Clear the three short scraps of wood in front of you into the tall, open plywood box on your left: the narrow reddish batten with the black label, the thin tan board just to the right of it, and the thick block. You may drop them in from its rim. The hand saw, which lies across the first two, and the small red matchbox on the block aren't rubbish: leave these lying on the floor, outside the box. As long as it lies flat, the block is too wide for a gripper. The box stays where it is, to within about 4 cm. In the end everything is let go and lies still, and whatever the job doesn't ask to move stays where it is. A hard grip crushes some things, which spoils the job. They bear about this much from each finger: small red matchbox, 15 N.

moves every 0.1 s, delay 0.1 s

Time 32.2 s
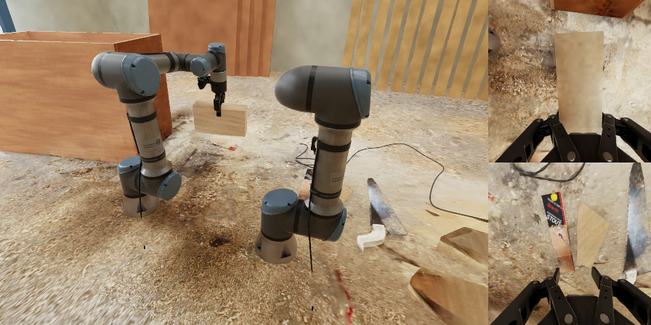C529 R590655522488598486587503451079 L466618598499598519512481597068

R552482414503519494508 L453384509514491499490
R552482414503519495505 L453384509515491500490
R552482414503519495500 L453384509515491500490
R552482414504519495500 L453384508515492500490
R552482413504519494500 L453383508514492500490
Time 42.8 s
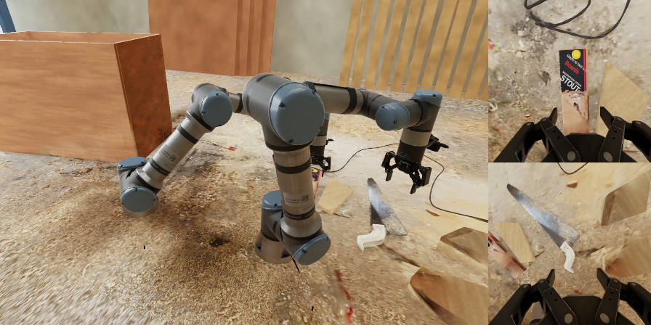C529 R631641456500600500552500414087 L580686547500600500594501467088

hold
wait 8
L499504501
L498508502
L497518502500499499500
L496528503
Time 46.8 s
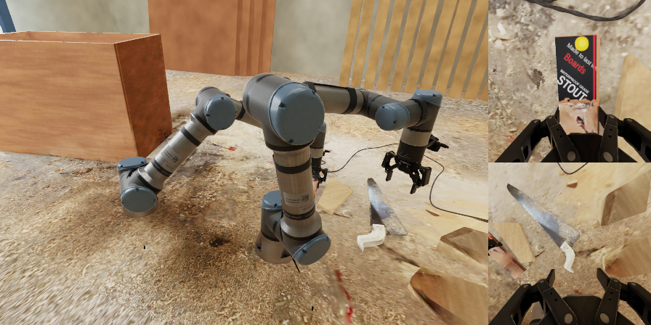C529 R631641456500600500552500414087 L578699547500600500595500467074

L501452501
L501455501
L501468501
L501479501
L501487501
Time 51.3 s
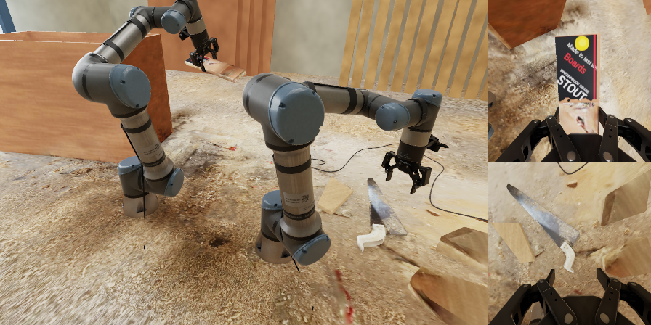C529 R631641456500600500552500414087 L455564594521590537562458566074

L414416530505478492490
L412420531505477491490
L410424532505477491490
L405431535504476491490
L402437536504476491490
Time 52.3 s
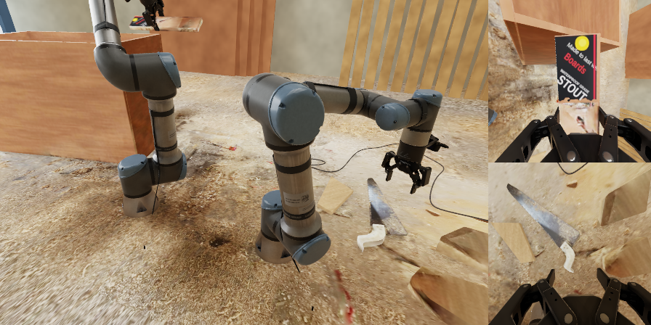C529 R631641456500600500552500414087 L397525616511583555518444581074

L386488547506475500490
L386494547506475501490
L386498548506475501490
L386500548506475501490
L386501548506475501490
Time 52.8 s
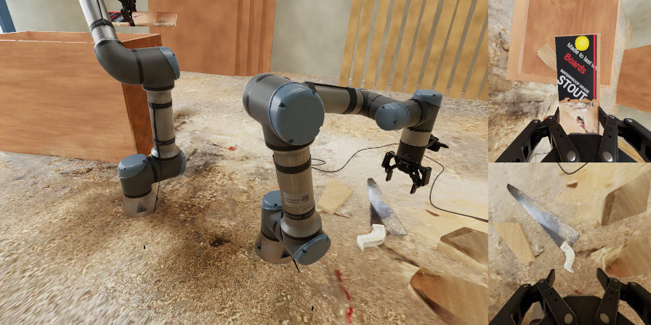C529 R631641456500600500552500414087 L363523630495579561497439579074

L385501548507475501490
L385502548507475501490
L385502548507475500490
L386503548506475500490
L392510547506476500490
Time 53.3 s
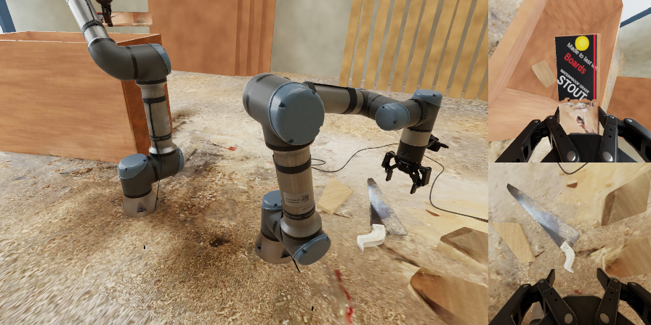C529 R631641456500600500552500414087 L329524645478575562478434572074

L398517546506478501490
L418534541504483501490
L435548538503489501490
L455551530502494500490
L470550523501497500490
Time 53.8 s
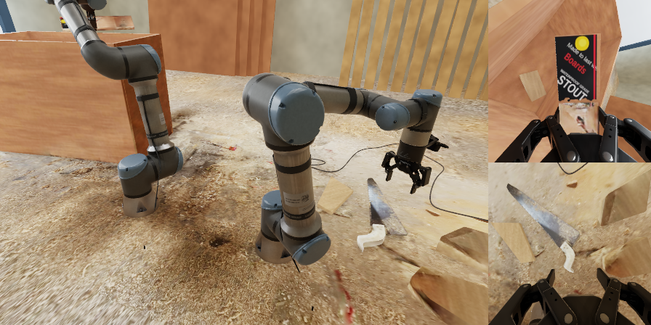C529 R631641456500600500552500414087 L303532658467572561466431563074

L482537515
L490524509
L495513504
L498505501
hold
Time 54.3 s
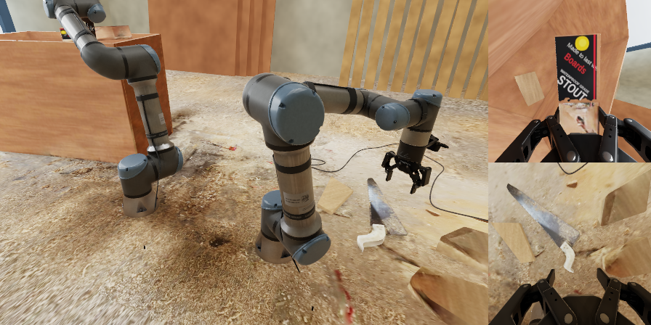C529 R631641456500600500552500414087 L299542662466572560465431563074

hold
L500497499
L500498499
L500498499
hold
hold
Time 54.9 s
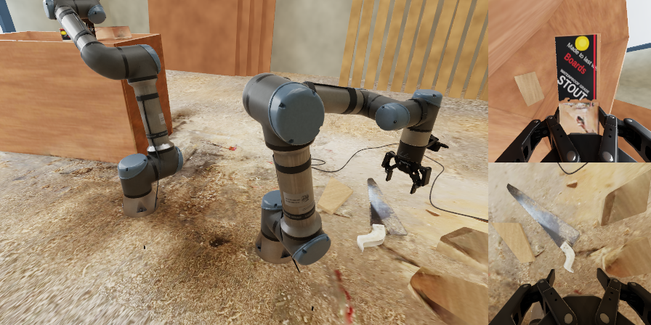C529 R631641456500600500552500414087 L299542662466572561465430563074

hold
hold
hold
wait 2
L500501501500500500514
L500501501500500500514
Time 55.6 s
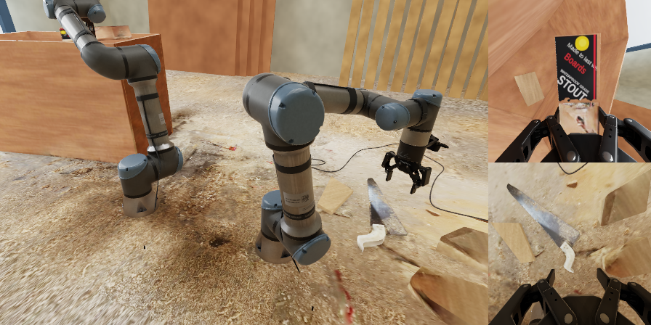C529 R631641456500600500552500414087 L299541661466572561465430563074

L500501501500500500514
L500500501500500500514
L508497496499502500514
L516495492499504500500
L539486480497509499500
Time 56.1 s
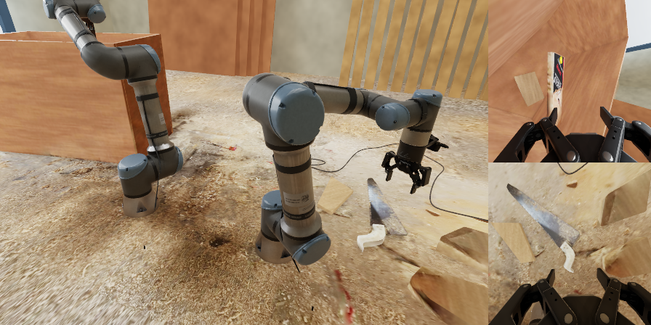C529 R631641456500600500552500414087 L299541661466572561465431563088

L560478469496513499500
L578472459495518499500
L591467453494521499500
L598465449493523499500
L602464447493523499500
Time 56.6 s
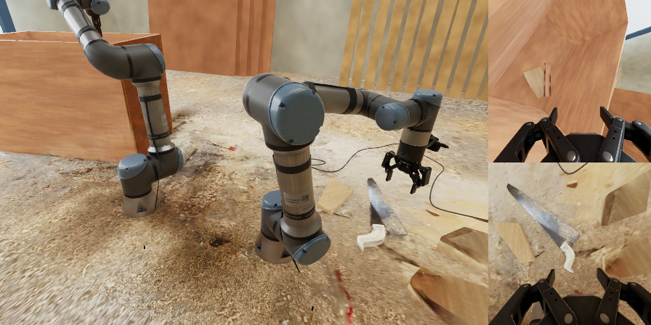C529 R631641456500600500552500414087 L320534651477575562476434571088

L604464445493524499500
L606466444493524499500
L608473444493524499500
L610479444493524499500
L611488444493524499500
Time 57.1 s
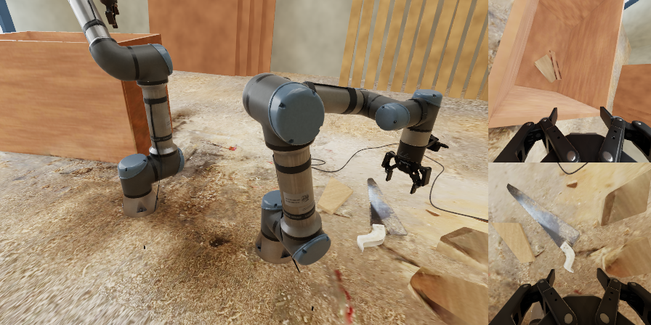C529 R631641456500600500552500414087 L351524635493580560494440580088

L612495445494524499500
L611506444494524499500
L609515444494523499500
L606527444494524501500
L603536444494524503500
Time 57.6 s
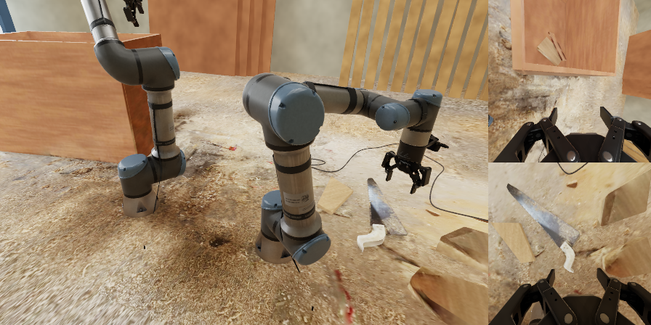C529 R631641456500600500552500414087 L385524619508583554514445582088

L599546443495525505500
L596553443495526507500
L592559443496526508500
L590563444497526508500
L588566444497526508500
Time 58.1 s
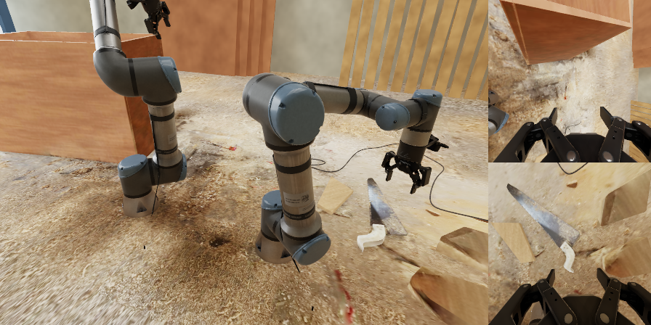C529 R631641456500600500552500414087 L415539603516587547539451578088

L587568444497525508500
L586569444497525508500
L585569444497524508500
L585569444497524508500
L585569444497524508500
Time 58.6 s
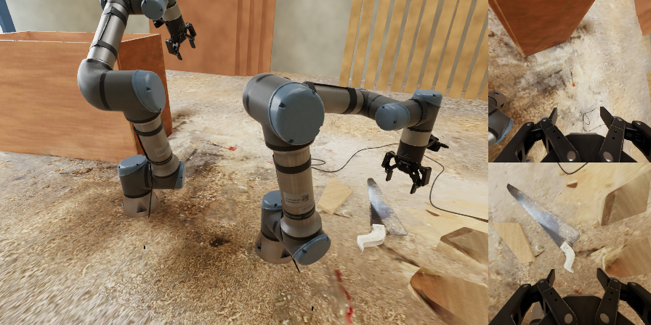C529 R631641456500600500552500414087 L442559587520590539562457566088

L585569444497524508500
L585569444497525508500
L585569443497525508500
L586570444497525508500
L586570444497524508500
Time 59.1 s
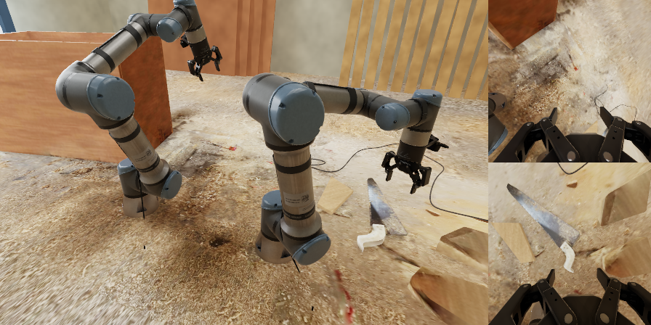C529 R631641456500600500552500414087 L468580571522593530580465549088

L586570444497524509500
L586570443497524509500
L585570443497524509500
L585570443497525508500
L585570443497525508500
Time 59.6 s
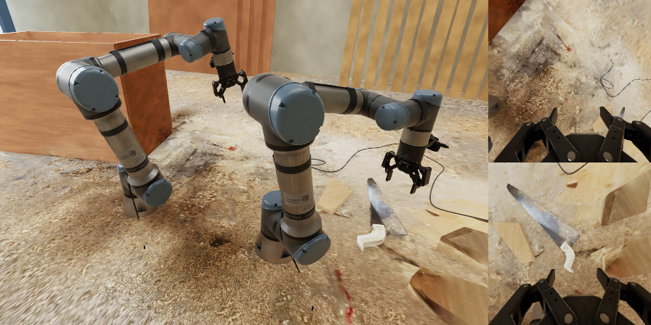C529 R631641456500600500552500414087 L494600555520595522592474528088

L585570444497525508500
L585570444497525508500
L585570444497524508500
L586569444497524508500
L586569444497524508500
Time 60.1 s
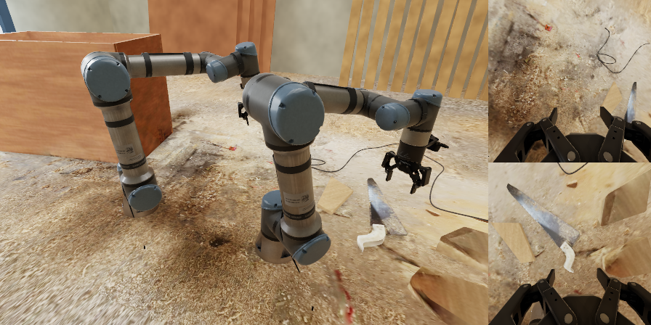C529 R631641456500600500552500414087 L520621539517598514598482504088

L586570444497525508500
L586570444497525508500
L585570444497525508500
L585570444497525508500
L585570444497525508500
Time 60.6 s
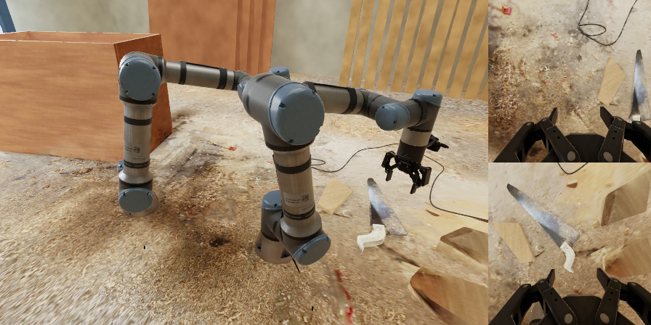C529 R631641456500600500552500414087 L546642523511599507597490479088

L585570445497525508500
L585571445497524508500
L581572447497525509500
L578572449497526509500
L564573457498520507500
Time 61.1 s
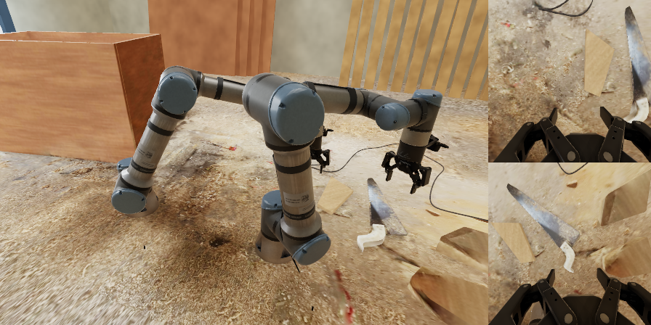C529 R631641456500600500552500414087 L572662507504600502589497455088

L551574465499514505500
L533566477499508503500
L519559486499504502500
L510541492
L505527496
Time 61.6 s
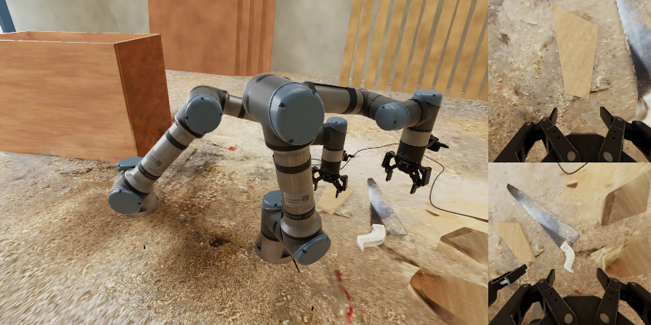C529 R631641456500600500552500414087 L584682499500600500583500444088

L502515498
L501509499
L500505499
L499504499
L499502499
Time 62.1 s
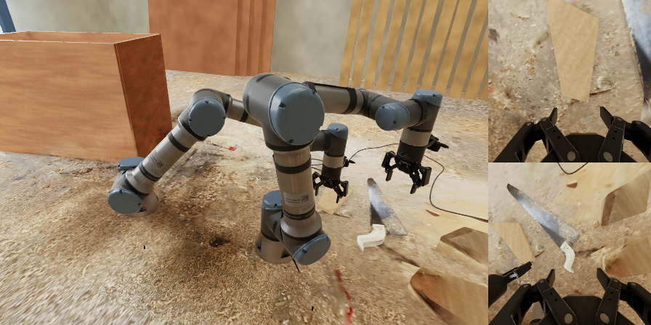C529 R631641456500600500552500414087 L585685498500600500583500444088

L499501500
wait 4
L500505500
L499510501
L499521501
L499530501
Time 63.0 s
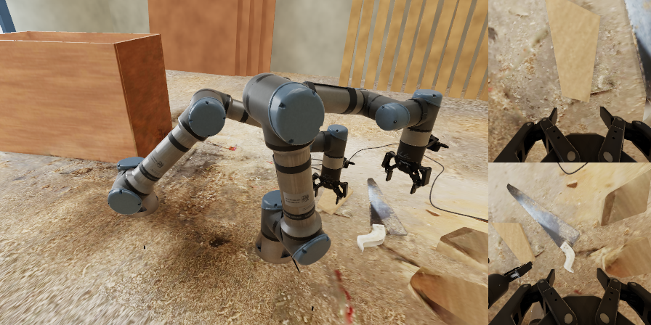C529 R631641456500600500552500414087 L585687498500600500583500444088

L500536501
L500540501
L503535505
L505530508
L509520513
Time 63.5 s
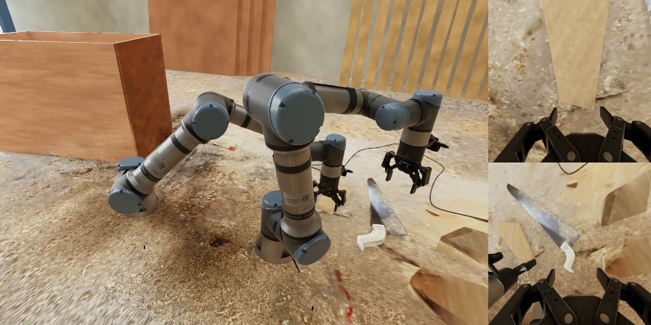C529 R631641456500600500552500414087 L585698499500600500583500444088

L512513517
L514506519
L514502519
L510501515
L506500510
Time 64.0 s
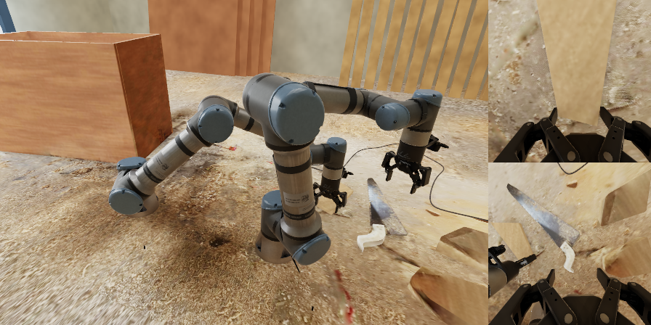C529 R631641456500600500552500414087 L588701504500600500583500444088

L504500506
L502500503
L501500502
hold
hold
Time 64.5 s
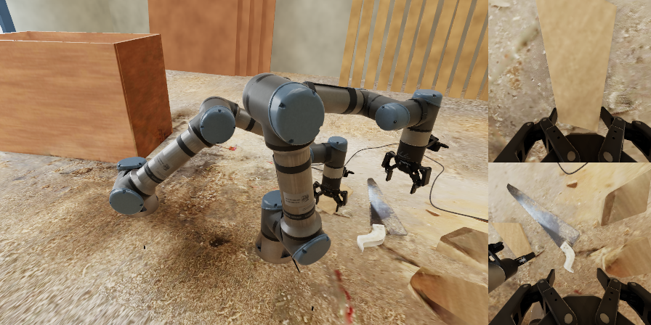C529 R631641456500600500552500414087 L589701505500600500583500444088

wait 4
L500499500500500500460
L500499500500500500460
L500499500500500500460
hold
L500499500500500500460
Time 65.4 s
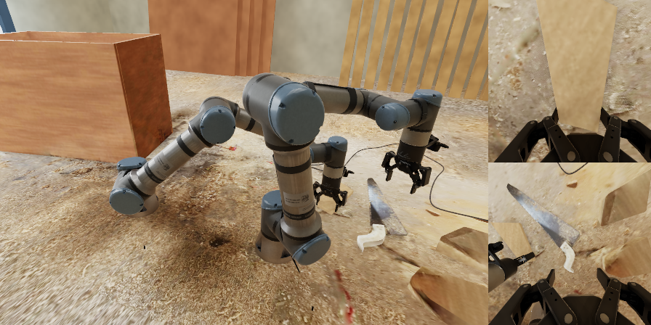C529 R631641456500600500552500414087 L589701505500600500583500444081

L500499500500500500460
L500493500500500500460
L500486500
L501470500
L501454500
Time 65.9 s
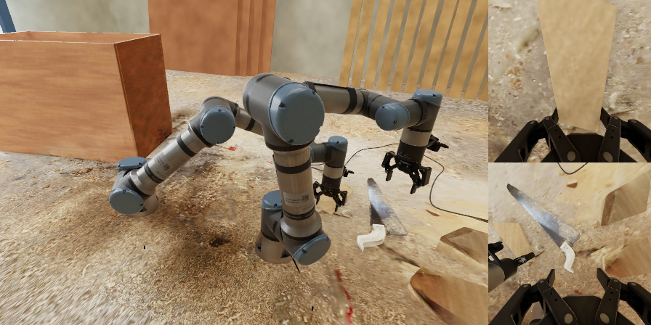C529 R631641456500600500552500414087 L589699505499600500583500444081

L501452500
L501455500
L501468500
L501479500
L500487500
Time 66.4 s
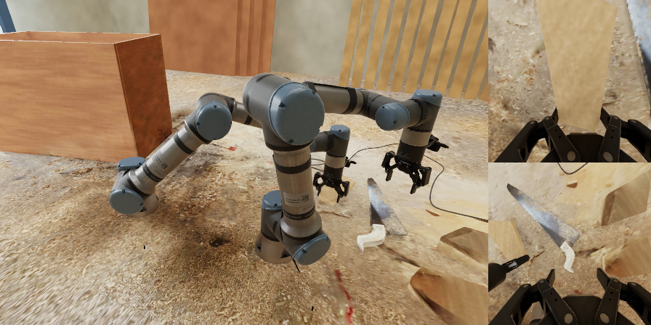C529 R631641456500600500552500414087 L589688505499600500583500444081

L500492500
L500496500
hold
hold
hold
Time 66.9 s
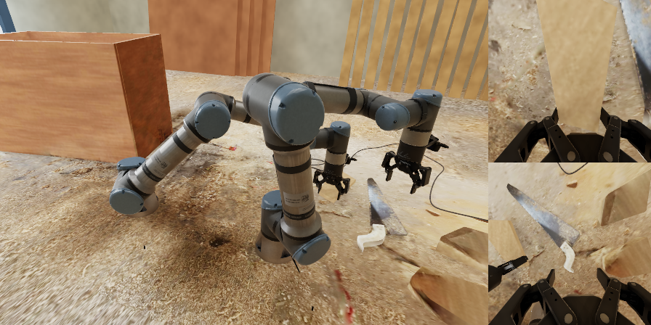C529 R631641456500600500552500414087 L589685505500600500583500444081

hold
L500502500
L500502500
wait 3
L494495503501499499490
L488488507501497499490
L472470518501492497490
L458451528502487495490
L445437537502483493490
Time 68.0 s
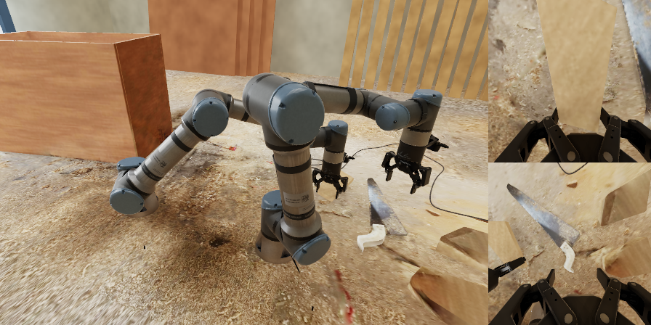C529 R631641456500600500552500414087 L585682508501600500585499447081

L435427542502480492490
L430421545502479491490
L427419547502478491490
L425417548502478491490
L424417548502478491490
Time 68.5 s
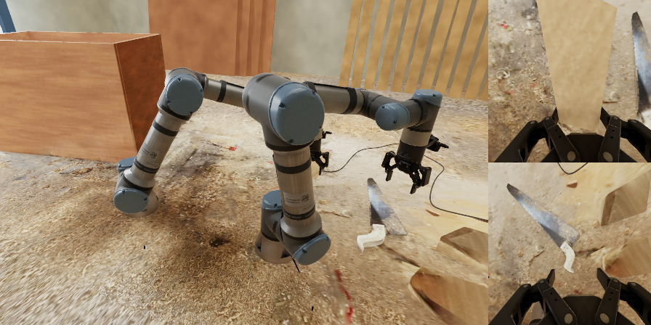C529 R631641456500600500552500414087 L565660521509600504594493466081

L424417548503477491490
L424417548503477491490
L424417548503477491490
L423417548502477491490
L423417548502477491490
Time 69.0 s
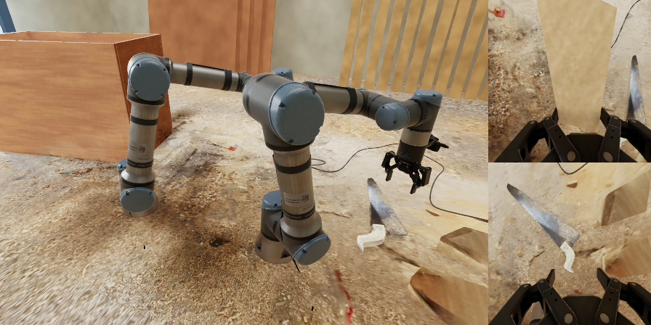C529 R631641456500600500552500414087 L542635535517598509598484489081

L423417548502477491490
L423418548502477491490
L423418548502477491490
L423418547503477491490
L423418547503478491490
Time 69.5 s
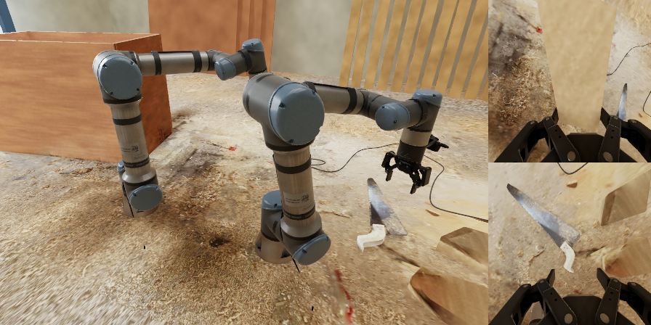C529 R631641456500600500552500414087 L520610550523596516596475512081

L423417547503478491490
L423416547503478491490
L423416547502477491490
L423416547502477491490
L423416547502477491490
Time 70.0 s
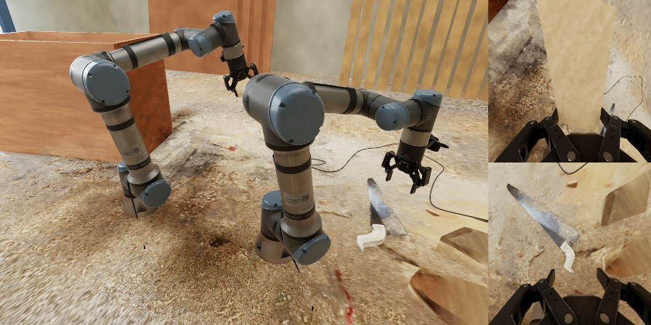C529 R631641456500600500552500414087 L497585565527593525588466533081

L423416547502477491490
L423416546503477491490
L423416546503477491490
L423416546503478491490
L423416546503478491490
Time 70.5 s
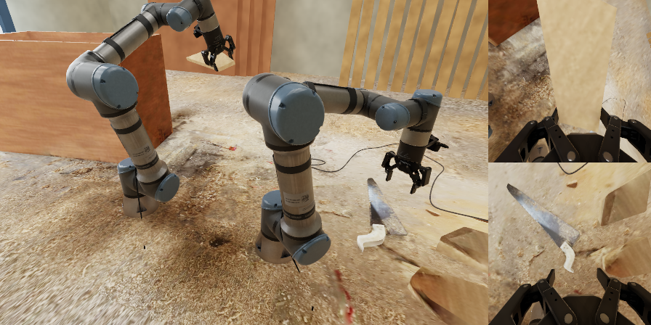C529 R631641456500600500552500414087 L474560580528590534574457552081

L422417546503478491490
L421418547502477491490
L419423549502477491490
L416427550502476490490
L412435551503476491490
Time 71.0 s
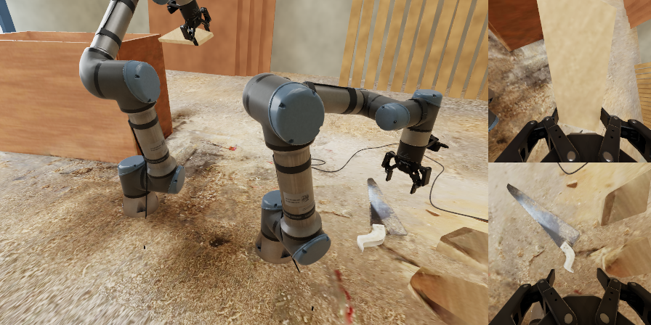C529 R631641456500600500552500414087 L450536594527586543555450566081

L408441553503476491490
L404451554504475494490
L400458555505475496490
L397468556506474497490
L395476557506474499490
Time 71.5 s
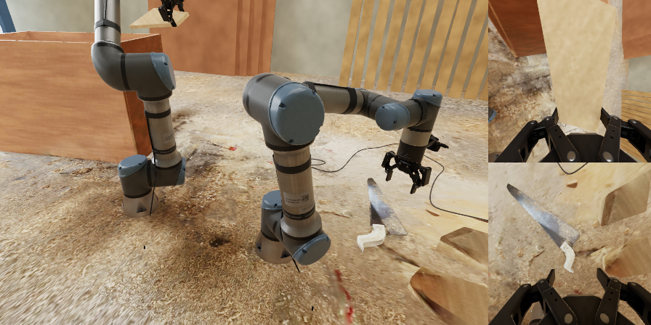C529 R631641456500600500552500414087 L421520611521582553533443576081

L393485557506474499490
L392491557506474500490
L391496557506475500490
L391499557506475500490
L391500557506475500490
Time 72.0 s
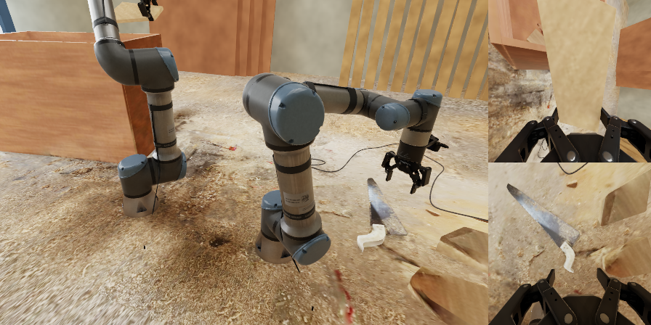C529 R631641456500600500552500414087 L389517628506579561511439578081

L391501557506475500490
L391501556506475500490
L391502556506475500490
L391502556507475500490
L391503557507475500490
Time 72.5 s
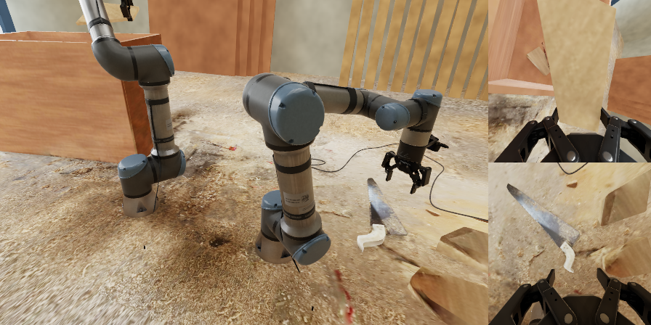C529 R631641456500600500552500414087 L356517646489575565491434574081

L397510555506476500490
L403518554506477500490
L421534548504483500490
L438549542503489500490
L458552533502494500490
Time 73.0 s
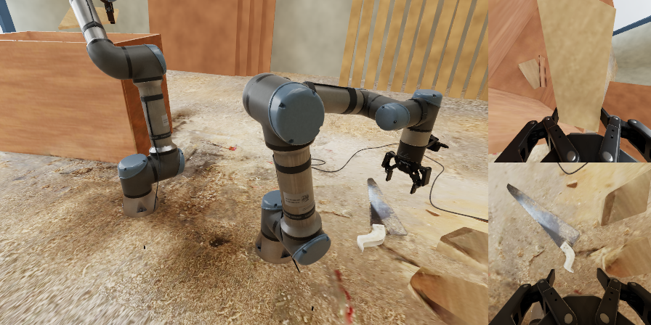C529 R631641456500600500552500414087 L327523661475571566475430567081

L472551525501497500490
L484537516
L491522508
L496510503
L498504501
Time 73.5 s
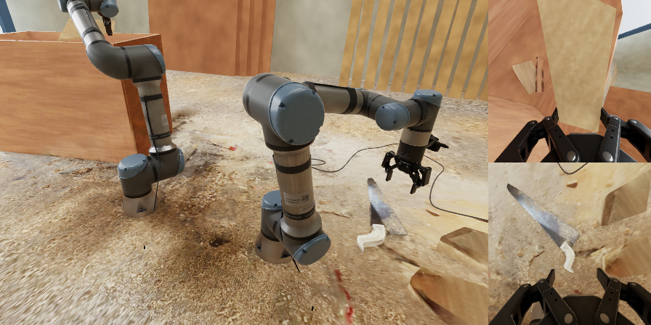C529 R631641456500600500552500414087 L320535668473571565473429566081

hold
hold
L501498499
L501498499
hold
hold
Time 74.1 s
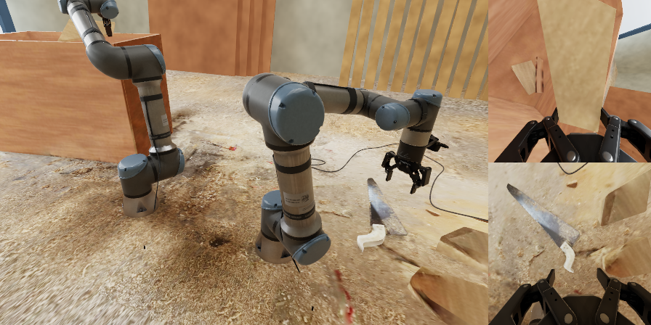C529 R631641456500600500552500414087 L320536668473571565473429565081

hold
hold
L500500500500500500514
L500500500500500500507
L500500500500500500507
L500500500500500500507
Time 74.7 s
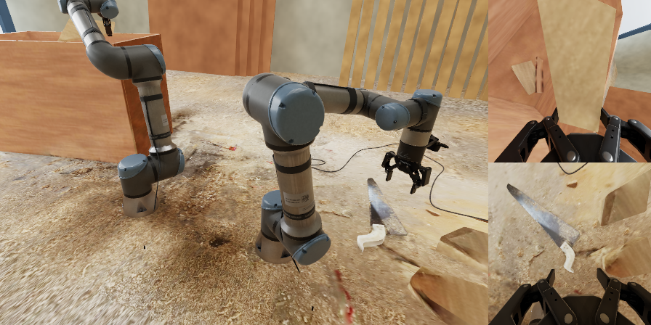C529 R631641456500600500552500414087 L320536668473570566473429565081

L502492496500500500507
L503485493
L506468485
L509453478
L510441472
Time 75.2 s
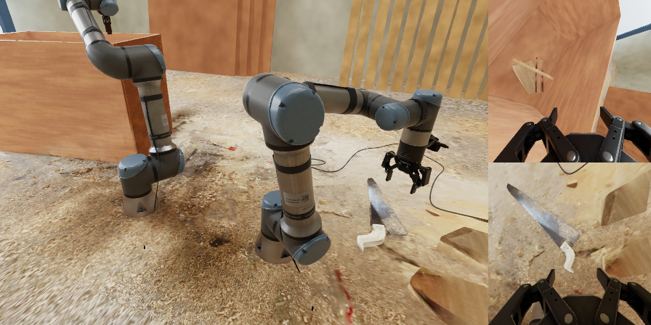C529 R631641456500600500552500414087 L322530665473570566474429565088

L511434469
L512431467
L512432467
L509447474
L508460477502500500500
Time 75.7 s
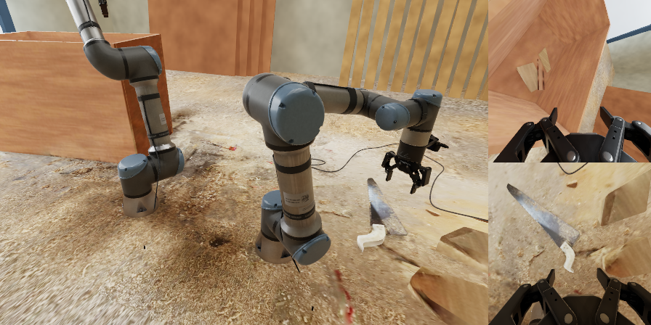C529 R631641456500600500552500414087 L325508656473570566474429565088

L506477484
L503488490
L501495495
hold
hold
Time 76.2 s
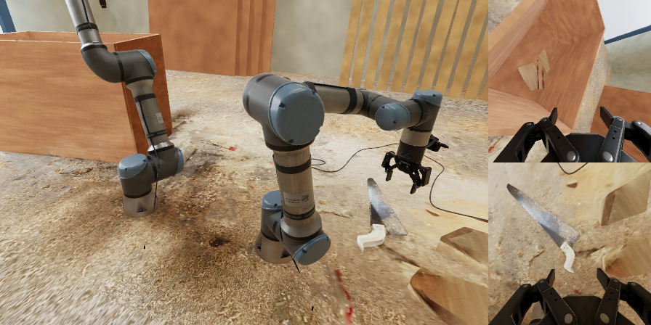C529 R631641456500600500552500414087 L327503652473569567474428564088

hold
hold
hold
hold
hold
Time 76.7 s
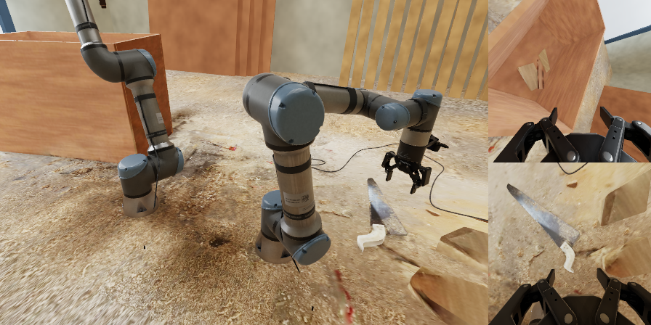C529 R631641456500600500552500414087 L327503652473569567474428564088

hold
hold
hold
hold
hold
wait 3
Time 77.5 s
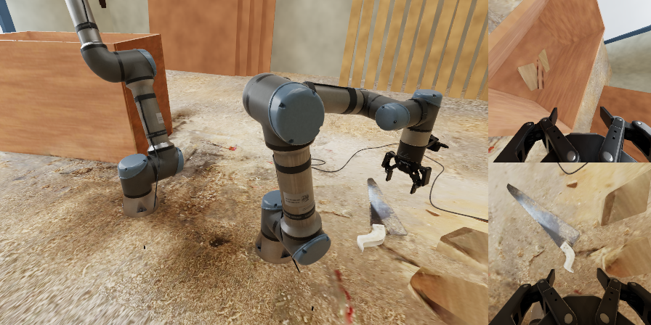C529 R631641456500600500552500414087 L327502652473569567474427564088

hold
hold
hold
hold
hold
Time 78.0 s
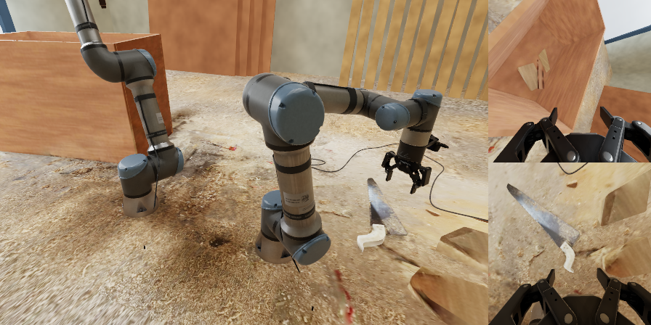C529 R631641456500600500552500414087 L327503652473569567474428564088

done
